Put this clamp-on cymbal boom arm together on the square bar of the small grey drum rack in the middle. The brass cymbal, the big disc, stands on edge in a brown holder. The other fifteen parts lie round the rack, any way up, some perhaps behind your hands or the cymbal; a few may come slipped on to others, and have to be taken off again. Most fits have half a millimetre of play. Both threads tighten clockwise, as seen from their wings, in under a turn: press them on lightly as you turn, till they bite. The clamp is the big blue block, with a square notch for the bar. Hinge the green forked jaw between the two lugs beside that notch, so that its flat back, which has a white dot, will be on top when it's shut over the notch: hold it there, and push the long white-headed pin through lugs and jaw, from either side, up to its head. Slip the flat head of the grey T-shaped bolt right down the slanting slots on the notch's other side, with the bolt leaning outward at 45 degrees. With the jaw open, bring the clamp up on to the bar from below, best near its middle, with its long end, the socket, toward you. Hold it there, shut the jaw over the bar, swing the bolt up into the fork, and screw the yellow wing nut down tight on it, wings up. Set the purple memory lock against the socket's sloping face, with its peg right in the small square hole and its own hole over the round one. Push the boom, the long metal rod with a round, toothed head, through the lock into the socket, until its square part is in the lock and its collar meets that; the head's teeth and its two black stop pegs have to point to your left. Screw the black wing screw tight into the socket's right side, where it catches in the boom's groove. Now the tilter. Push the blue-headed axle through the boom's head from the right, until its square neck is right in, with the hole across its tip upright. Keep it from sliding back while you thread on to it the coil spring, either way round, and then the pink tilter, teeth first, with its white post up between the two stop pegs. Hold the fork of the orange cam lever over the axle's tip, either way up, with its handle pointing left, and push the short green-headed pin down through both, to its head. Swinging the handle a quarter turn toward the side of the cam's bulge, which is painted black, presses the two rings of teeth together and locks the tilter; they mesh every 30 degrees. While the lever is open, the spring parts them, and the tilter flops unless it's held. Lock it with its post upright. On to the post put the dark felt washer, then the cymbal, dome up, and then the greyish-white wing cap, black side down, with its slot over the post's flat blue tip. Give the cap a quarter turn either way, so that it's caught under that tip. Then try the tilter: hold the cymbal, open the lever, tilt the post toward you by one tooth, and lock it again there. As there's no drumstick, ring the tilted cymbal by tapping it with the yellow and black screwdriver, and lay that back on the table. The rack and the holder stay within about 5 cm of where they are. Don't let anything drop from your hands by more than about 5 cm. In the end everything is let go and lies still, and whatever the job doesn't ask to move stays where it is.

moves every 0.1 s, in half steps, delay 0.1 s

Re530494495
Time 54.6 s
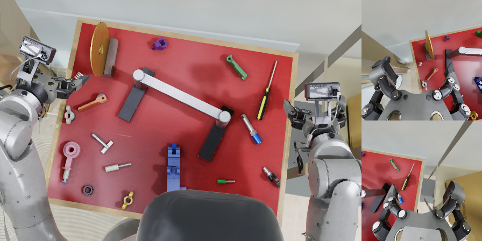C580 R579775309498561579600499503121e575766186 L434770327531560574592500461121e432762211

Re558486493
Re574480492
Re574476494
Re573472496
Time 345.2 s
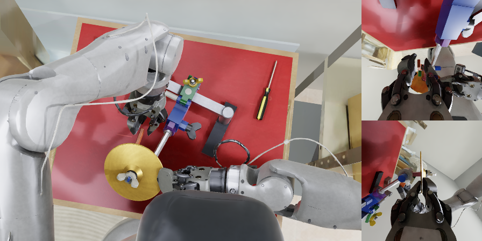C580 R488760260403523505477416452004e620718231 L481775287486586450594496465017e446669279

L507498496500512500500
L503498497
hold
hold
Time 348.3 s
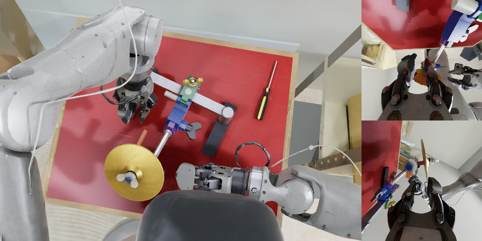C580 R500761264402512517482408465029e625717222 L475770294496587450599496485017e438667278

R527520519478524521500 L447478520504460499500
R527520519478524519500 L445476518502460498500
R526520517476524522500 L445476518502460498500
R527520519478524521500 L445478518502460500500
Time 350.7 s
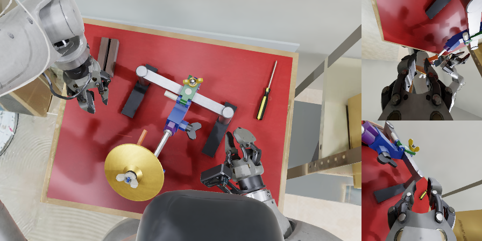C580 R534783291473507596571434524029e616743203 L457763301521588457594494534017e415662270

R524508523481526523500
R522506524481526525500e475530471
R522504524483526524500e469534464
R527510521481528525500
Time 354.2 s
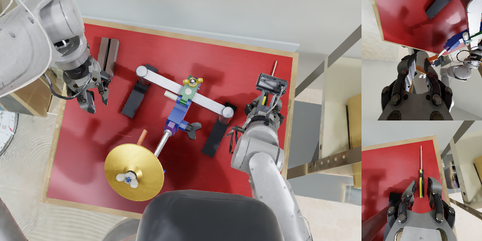C580 R558803313522571567595500469029e574766198 L457763301521588457594494534017e416661270

hold
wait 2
R500510500
R498520498
R497520497
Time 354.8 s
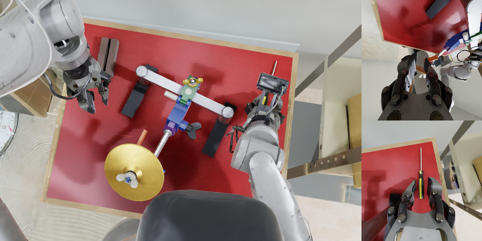C580 R558803313523570568595500468029e573766198 L457763301521588457594494534017e416661270

R497520497e475504489
R498518498e470504486
R497522495
R499520496
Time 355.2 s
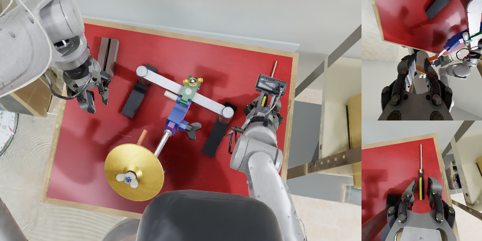C580 R558806313523570568595500468029e570767196 L457763301521588457594494534017e416661270

R500520498
R499520496
R497516497
R498510498e485502495
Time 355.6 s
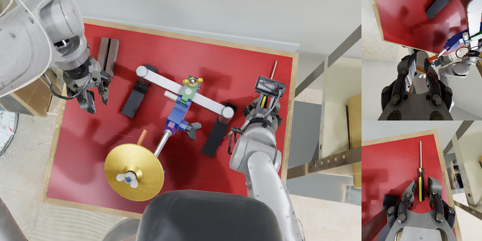C580 R558809313523570568595500468029e569767196 L457763301521588457594494534017e416661270

R498506498e487502495
R500504498
R500504498
hold
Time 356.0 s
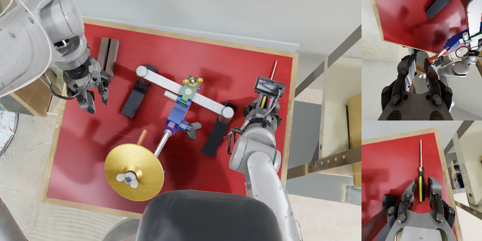C580 R558810313523570568595500468029e567767195 L457763301521588457594494534017e416661270

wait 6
R500502498498500500471
R500502498498500500471
R500502498500498500482
R500502500500498500485
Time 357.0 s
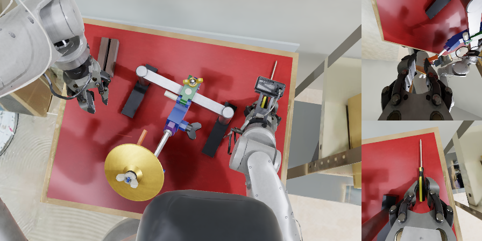C580 R558810313522570568595500468015e567767195 L457763301521588457594494534017e416661270

R500502498500500500485
R500502498498500500485
hold
hold
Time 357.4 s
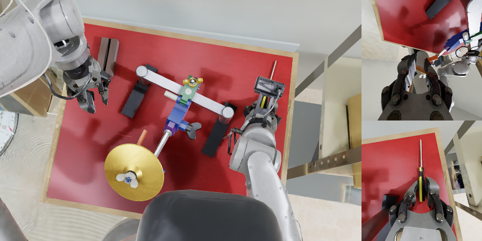C580 R558810313522570568595500469015e567767195 L457763301521588457594494534017e416661270

hold
hold
R500478498
R500452498
R490432490504484499490
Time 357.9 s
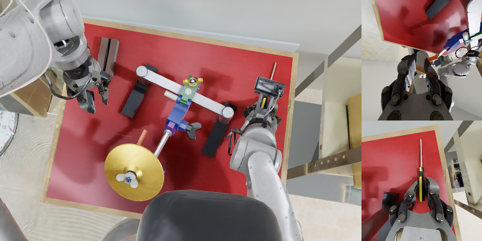C580 R557809312522572566595500469015e568767195 L457763301521588457594494534017e416661270

R481426480506468499490
R478438464504462499490
R477444462504462499490
R479448462502462498490
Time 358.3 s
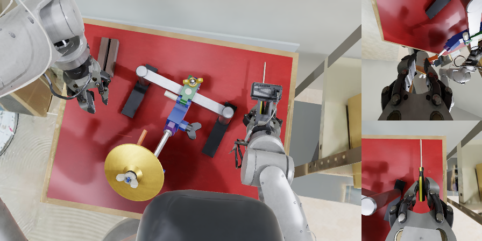C580 R552797306506572570600501490015e576766191 L457763301521588457594494534017e416661270

R482448463502462498490
R480448466504462499490
R480448466504462499490
R482450465503462497490
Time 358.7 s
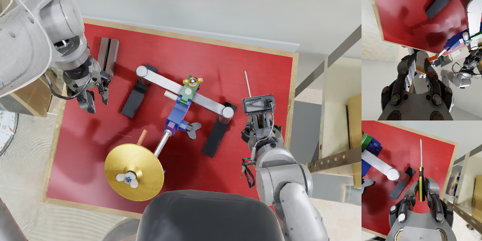C580 R547788298486572568598501519015e586763186 L457763301521588457594494534017e416661270

R483450469503462497490
R481452469502462498490
R481452471503462497490
R482450473504462499490e556470514
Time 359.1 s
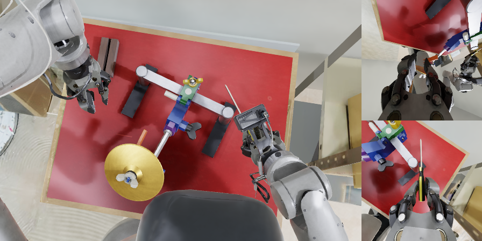C580 R541781290468573561589501546015e595759186 L457763301521588457594494534017e416661270

R481452471504462499490e560466519
R484454473505460497490
R481454471503462497490
R482452473503462497490
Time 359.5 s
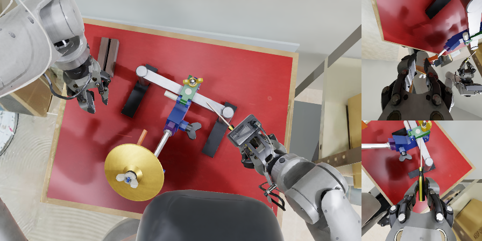C580 R537773283452573549572501569015e605753189 L457763301521588457594494534017e416661270

R479450472504462499490e552458540
R479450472504462499490e557450543
R481454469503460497490
R478454468503460497490
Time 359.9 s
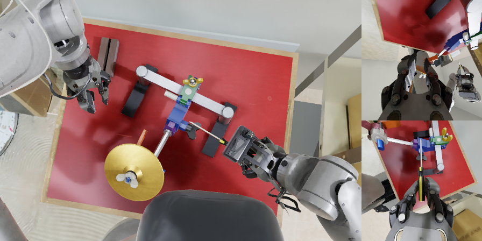C580 R532764275440573534550501587015e613746196 L457763301521588457594494534017e416661270

R477454468503462497490e534456550
R474450467504462499490e537448555
R478452466503460497490
R478452464502460498490
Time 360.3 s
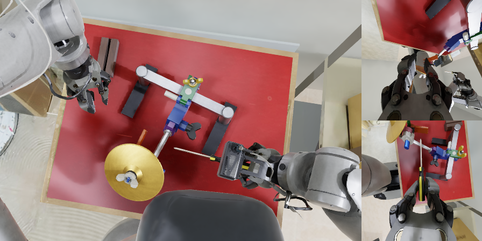C580 R527756267434573515523501597015e619739206 L457763301521588457594494534017e416661270

R471448463502460502490e512460561
R468464476504474501490e511462549
R476486493504488499490
R476496495502494500490
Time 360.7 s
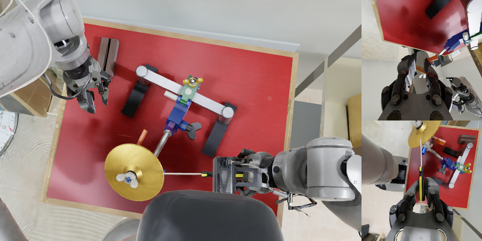C580 R522749261432573500502501600015e620733215 L457763301521588457594494534017e416661270

R476496495500494500490e505480521
R478496495e511470520
R487496497502496500490
R487496495
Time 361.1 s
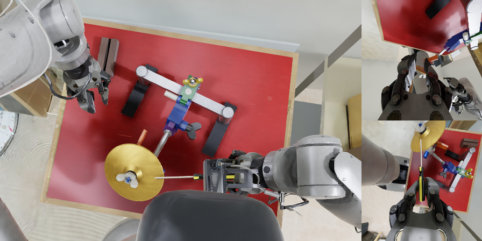C580 R518749260432574498498501600015e620730220 L457763301521588457594494534017e416661270

R483496496502496502490e503480516
R484496493e507474515
R494498499
hold
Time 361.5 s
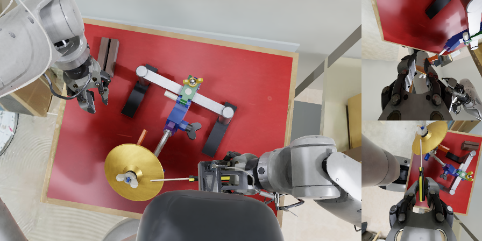C580 R516749259432574497497501600015e621728222 L457763301521588457594494534017e416661270

R498496498
R498496498
R496496499
R496496499
R496496499
R496496499
R496496499
R496496499
R498496498
hold
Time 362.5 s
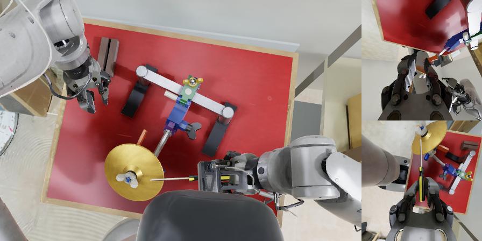C580 R516748259432574497497501600015e621728222 L457763301521588457594494534017e416661270

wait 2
R507524515500496502490
R517548529502496502490
R524562536500498498490
R506506501
R486452472e509470514
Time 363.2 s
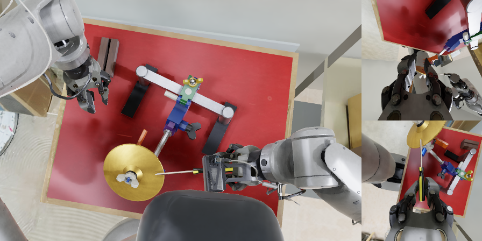C580 R518755264432573496494499600015e621729220 L457763301521588457594494534017e416661270

R493480489e510478506
R513534522
R523560532
R514538517
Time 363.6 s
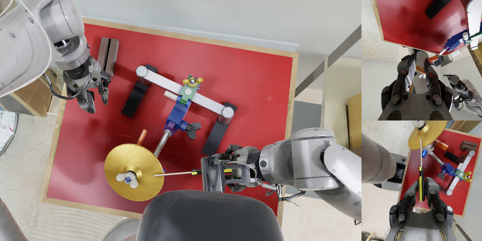C580 R518754264432573496493498600015e622726221 L457763301521588457594494534017e416661270

R497480484
R482436463
R483446471
R494480493e505486505
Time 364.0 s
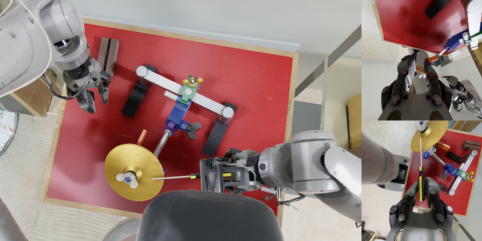C580 R516750260432573496494500600015e622726221 L457763301521588457594494534017e416661270

hold
hold
hold
hold
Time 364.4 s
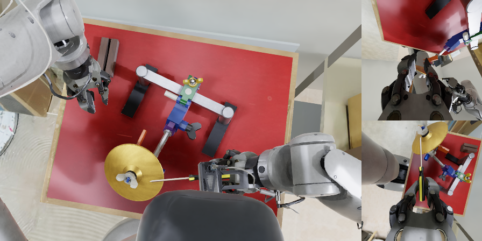C580 R516749260432573496493499600015e622724222 L457763301521588457594494534017e416661270

R494496493498502502490
R487490487499502506490
R499516506501500494490
R516544533501500479490
R518550543501500477490
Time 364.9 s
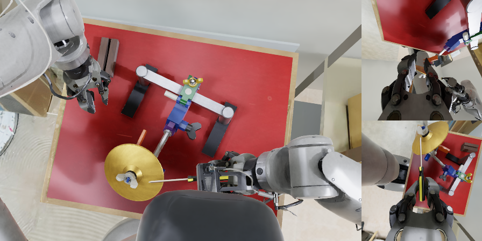C580 R516751260434575497494499600015e622724223 L457763301521588457594494534017e416661270

R511534532501498485490e492484528
R494486491499498506490e513472501
R483446461499502521490
R488456466499500515490
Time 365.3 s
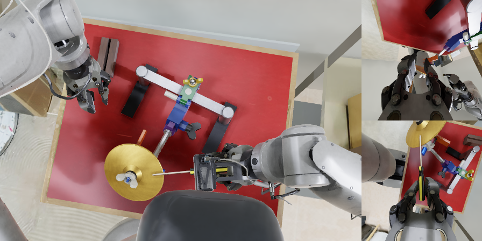C580 R516752262436577496494500600016e621722226 L457763301521588457594494534017e416661270

R500488490
hold
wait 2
R524502507500506500490
R548504514500510500490
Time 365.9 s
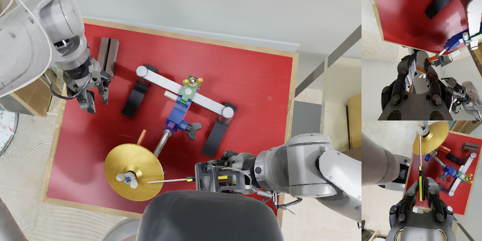C580 R516749259433574496494500600016e623721223 L457763301521588457594494534017e416661270

R549522528500524498490
R537540539500536498490
R531548536498540498490
R530550534496540499490
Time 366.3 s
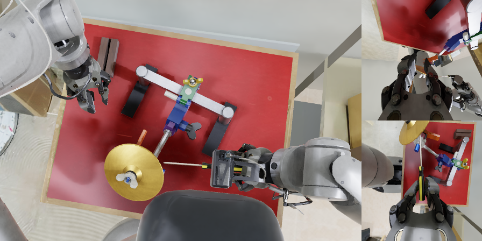C580 R524754266434575509513499599016e628719215 L457763301521588457594494534017e416661270

R530548532498538498490
R529546528498538498490
R526540527498538498490
R526538527498536498490
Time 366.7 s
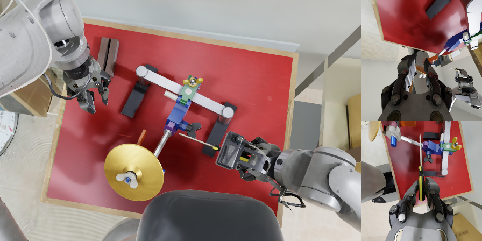C580 R530762274440575527541499591015e629719209 L457763301521588457594494534017e416661270

R526536525498536500490
R526534525498538500490
R526532523498538498490
R524530523500536500490
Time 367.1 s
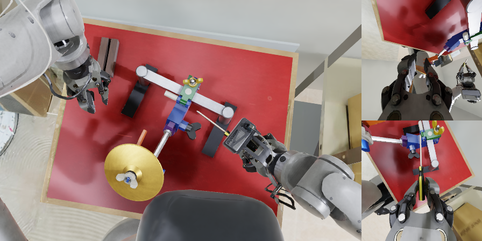C580 R536769281451576543565499576015e629720206 L457763301521588457594494534017e416661270

R519528522500536502490
R521530522500536500490
R519530522500536500490
R520530524500536502490
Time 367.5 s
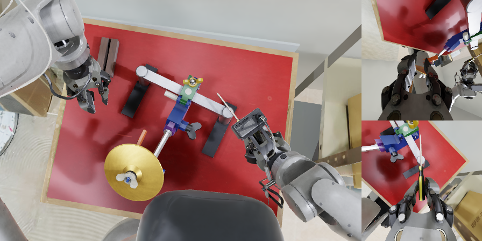C580 R542774287465575556583498555015e628723206 L457763301521588457594494534017e416661270

R518534527500536502490
R519538531500538502490
R515542531498538502490
R513542532500536502490e461558511
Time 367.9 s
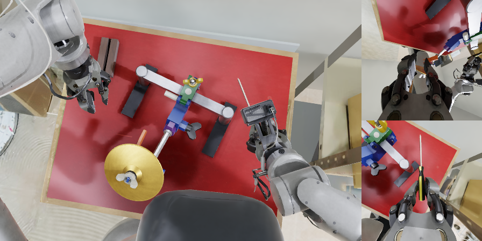C580 R548781293482575564596498529015e624730209 L457763301521588457594494534017e416661270

R514546534500536502490e455564508
R514550534499538504490
R515554538501538504490
R515556542503538503490
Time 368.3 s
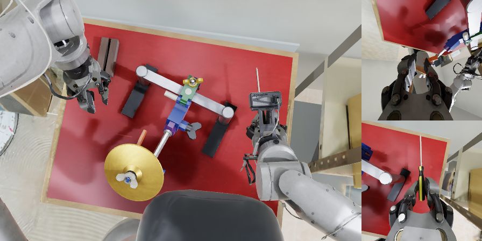C580 R552790301499574568600499503015e616741211 L457763301521588457594494534017e416661270

R505536523500522502490
R502542516497522505490
R511540530501526504490e422560483
R507544523499526504490
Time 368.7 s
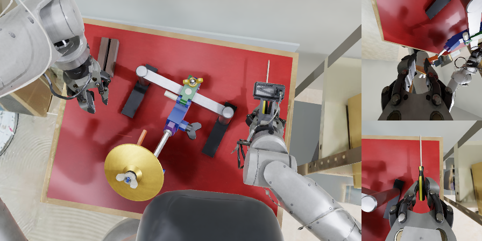C580 R556797308512572568599499484015e604752210 L457763301521588457594494534017e416661270

R499538515497518505490
R501532514498514502490
R505526513500512502490e447528485
R502524508500510502490e449528481
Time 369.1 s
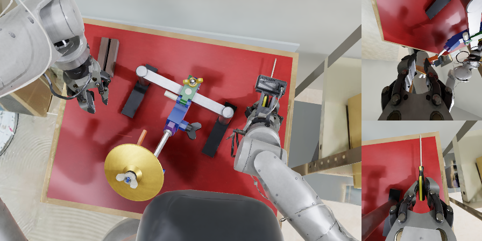C580 R557804312519572566596500472015e594759208 L457763301521588457594494534017e416661270

R498522502499508504490
R497514503
R498510502e465514483
R498512500e458518479
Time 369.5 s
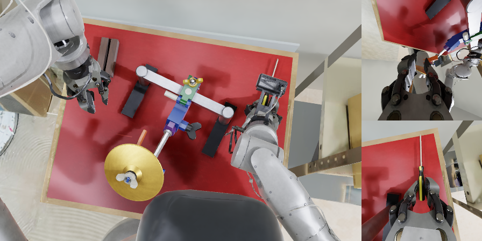C580 R558807313521572566595501468015e587762206 L457763301521588457594494534017e416661270

R497520495
R497520497
R498512500e464510484
R498506498e468510487
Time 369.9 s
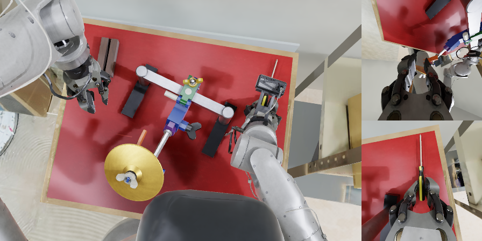C580 R558810313521572566595501468015e582764203 L457763301521588457594494534017e416661270

R495504495
hold
hold
R500502498500502500514
R500502498500502500514
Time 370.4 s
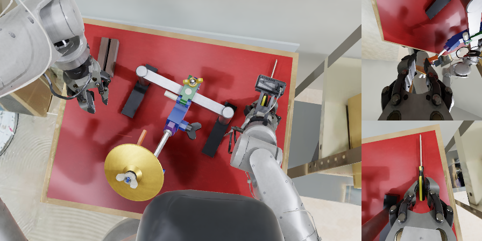C580 R557810313521573565595501468016e579765201 L457763301521588457594494534017e416661270

R498502500500500500512
R498502500
R500500500
hold
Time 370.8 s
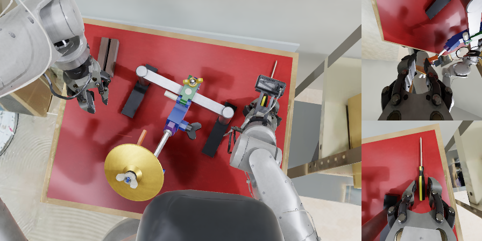C580 R557810313522573565595501467028e579765201 L457763301521588457594494534017e416661270

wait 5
R498480500
R498458498
R496434499500500502500e487502499
R492426494e478506495
R489420486
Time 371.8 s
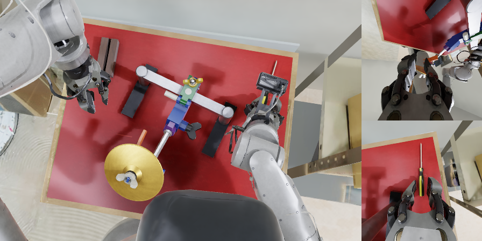C580 R557801312522573564595501468028e579765202 L457763301521588457594494534017e416661270

R488416484
R494444493e488502501
R496478501e482504494
R496502499
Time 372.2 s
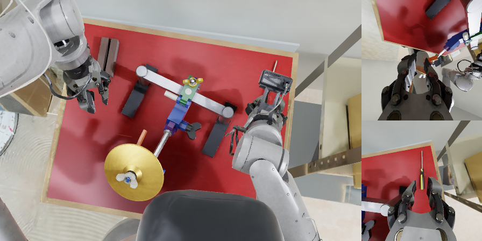C580 R556789310521573565595502468028e577765202 L457763301521588457594494534017e416661270

hold
hold
hold
hold
